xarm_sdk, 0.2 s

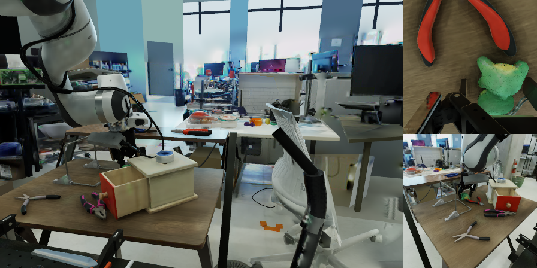R 746 75 11, 18 -4 -98, 21 98 0, 70. Camera -56 -398 373, 94 25 -25, 26 -97 0
arm.set_servo_cartesian([745.6, 75.1, 10.8, -179.8, 10.6, 168.1])
arm.set_gripper_position(678)

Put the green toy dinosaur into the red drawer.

arm.set_servo_cartesian([748.7, 76.1, 9.8, -179.8, 11.2, 167.7])
arm.set_gripper_position(636)
